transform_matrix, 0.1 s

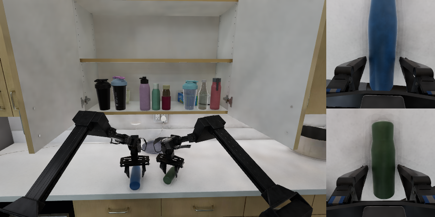R 552 -90 27, 21 -13 -97, -48 -88 1, 61. L 536 103 39, 18 0 -98, 4 -100 1, 68. Camera -286 13 627, 96 -7 -25, -7 -100 0
right matrix: 0.853 -0.480 0.207 0.552 -0.462 -0.877 -0.130 -0.090 0.244 0.015 -0.970 0.027; gripper: 0.061
left matrix: 0.984 0.041 0.176 0.536 0.042 -0.999 -0.002 0.103 0.176 0.009 -0.984 0.039; gripper: 0.068

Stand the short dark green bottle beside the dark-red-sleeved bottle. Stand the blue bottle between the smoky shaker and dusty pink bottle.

right matrix: 0.854 -0.478 0.205 0.552 -0.460 -0.878 -0.130 -0.090 0.242 0.017 -0.970 0.027; gripper: 0.057
left matrix: 0.983 0.041 0.176 0.536 0.042 -0.999 -0.002 0.103 0.176 0.009 -0.984 0.039; gripper: 0.065
